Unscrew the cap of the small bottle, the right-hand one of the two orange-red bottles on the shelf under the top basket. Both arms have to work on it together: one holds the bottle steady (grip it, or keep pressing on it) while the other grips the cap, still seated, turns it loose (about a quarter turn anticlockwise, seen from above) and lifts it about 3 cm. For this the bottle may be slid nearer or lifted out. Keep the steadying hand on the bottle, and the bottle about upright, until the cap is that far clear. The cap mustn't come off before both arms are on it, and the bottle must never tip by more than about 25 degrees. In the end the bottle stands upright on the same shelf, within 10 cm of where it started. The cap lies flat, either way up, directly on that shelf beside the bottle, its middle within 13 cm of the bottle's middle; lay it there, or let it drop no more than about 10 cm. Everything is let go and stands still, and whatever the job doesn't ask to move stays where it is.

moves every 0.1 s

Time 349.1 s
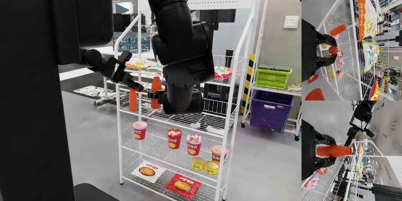C520 R505582502469521593595501532043e515514382 L486592544556559558573499431031e383514471

L502528523499499501490
L507528522
L510526522499499501490
L510526520499500502490
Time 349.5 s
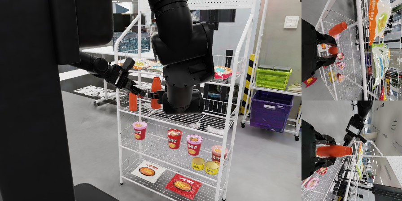C520 R505582502469521593595501532043e515514382 L489603553554561558574499432031e395515475

L512522518499500502490
L511518515
L509514512499500501490
L504510508
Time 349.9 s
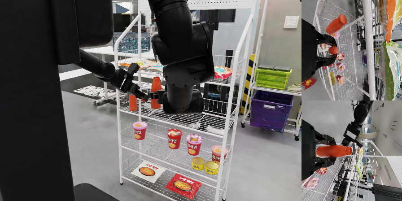C520 R505582502469521593595501532043e515514382 L493610558553563557574499432031e407514480

L505506507e513495513
L505507506e515494513
L504506507500501502490
L503506505
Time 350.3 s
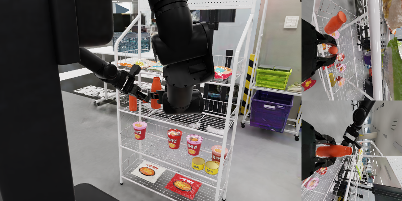C520 R505582502469521593595501532043e515514382 L495613560552564557574500432031e413512484

L506504505
L504505505
L503504506
L502503505
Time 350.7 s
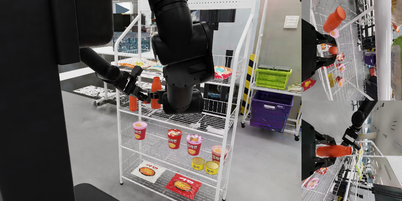C520 R505582502469521593595501532043e515514382 L497615561552564556573499432031e419510485

L501501504500500500519
L500500502500500500519
L500499502500500500517
L501498502500500500508
